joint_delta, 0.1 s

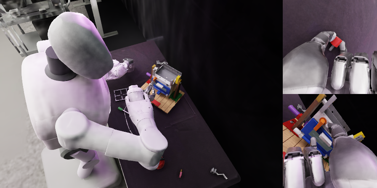R joints 87 -34 -19 109 71 -43 32, 446 44 160, 60 80 -4, 2 4 100, 39, tips -54 -69 197, -50 -118 197, -27 -77 96, -7 -80 91, 11 -88 81. L joints 3 -18 81 99 131 41 11, 398 376 16, 4 79 -61, 99 5 13, 17, tips -46 82 191, -46 108 192, -27 77 97, -6 80 92, 12 87 83. Camera 120 -559 1063, 22 52 -83, 92 -40 -1

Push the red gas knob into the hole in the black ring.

R500500500500500500500503t500500500i500500500m500500500r500500500l500500500 L500497500510498506508490l500500500
